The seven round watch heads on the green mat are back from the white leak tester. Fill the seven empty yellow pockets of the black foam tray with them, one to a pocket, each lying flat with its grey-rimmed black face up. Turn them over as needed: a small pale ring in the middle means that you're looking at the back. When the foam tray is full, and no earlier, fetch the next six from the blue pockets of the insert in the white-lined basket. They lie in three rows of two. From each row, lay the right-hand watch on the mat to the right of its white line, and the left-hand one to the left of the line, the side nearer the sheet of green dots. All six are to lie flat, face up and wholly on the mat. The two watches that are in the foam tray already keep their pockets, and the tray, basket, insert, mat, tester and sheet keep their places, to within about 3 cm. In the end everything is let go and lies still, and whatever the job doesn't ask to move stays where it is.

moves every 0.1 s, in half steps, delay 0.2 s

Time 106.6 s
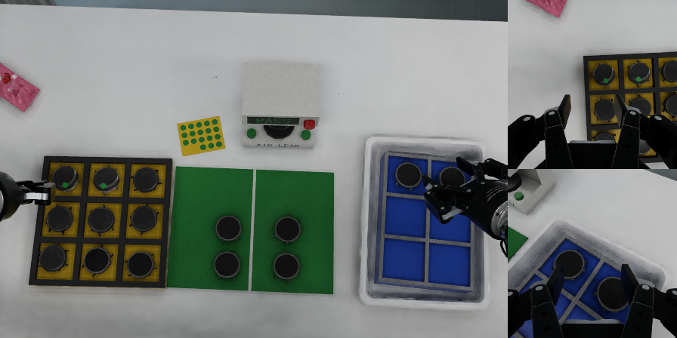C574 R580749327466571562589503546064e602665241 L404747318505593538400503505057e385655247

R504530501
R498510500
hold
hold
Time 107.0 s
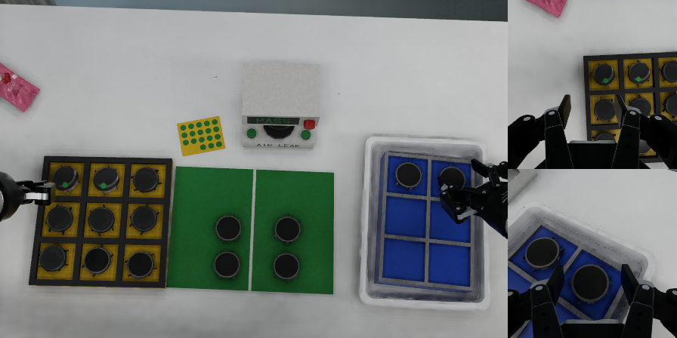C574 R584755328467571563590502544064e600669242 L404747318505593538400503505057e385655247

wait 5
R502512500
R502522500
R496526497
R494524497
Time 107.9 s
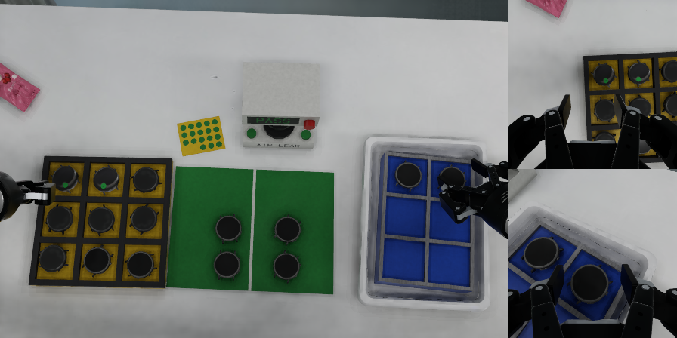C574 R584756328467571563590502544064e599670242 L404747318505593538400503505057e385655247

R496518497
R496514499
R498508500498500500464
R498504500498500500464
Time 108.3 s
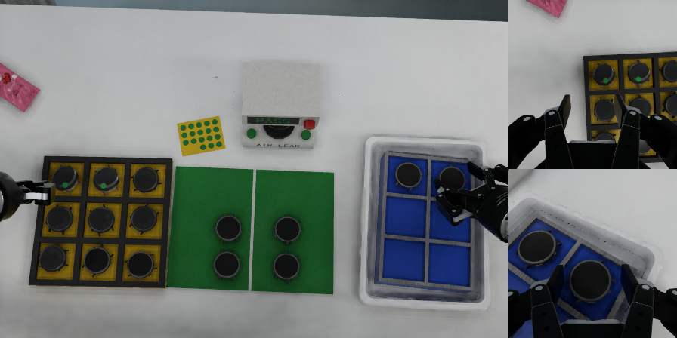C574 R584759328467571563590503544064e597673243 L404747318505593538400503505057e385655247

R498500500500500500477
R498500500500500500483
R498500500500500500483
R500500500500500500483
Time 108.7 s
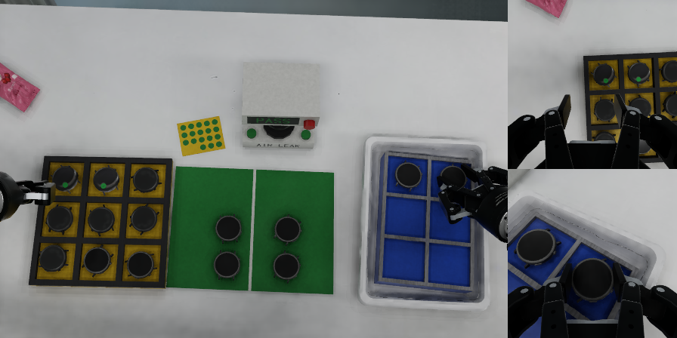C574 R583760328468571562590503544046e597674243 L404747318505593538400503505057e385655247

R496480499
R492460499
R455452500502498500490
R417456498
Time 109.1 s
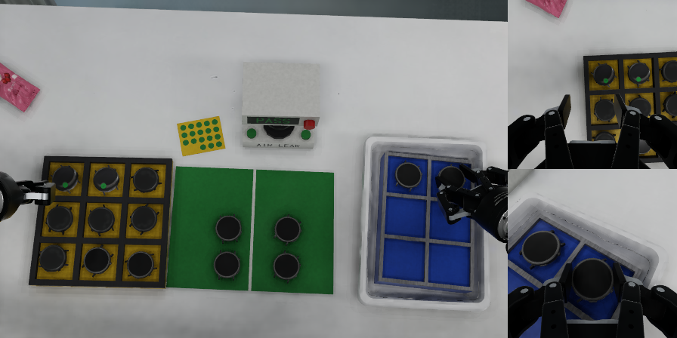C574 R582758327467571562590503544046e598672243 L404747318505593538400503505057e385655247

R379468495502494502490
R369476496502494500490
R359488494500494502490
R353494493499492504490
